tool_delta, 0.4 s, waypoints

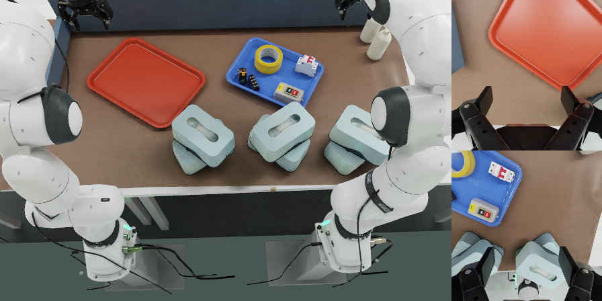R 393 800 831, 5 100 -7, 100 -5 0, 78. L -421 851 834, 1 100 -4, 100 0 5, 88. Camera 1175, 0 90 43, 100 0 0

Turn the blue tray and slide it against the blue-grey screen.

R485459542502504510487 L500567537501507524500
